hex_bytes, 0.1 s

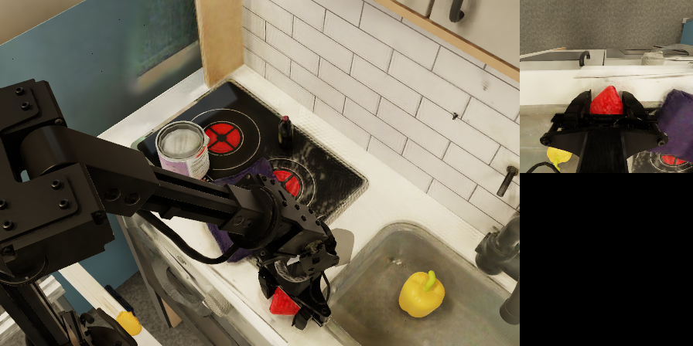R 32 574 230, -1 100 -1, -70 0 72, 38. Camera 595, 0 82 58, 100 0 0

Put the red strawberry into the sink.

7F38048087E17EE7DD803
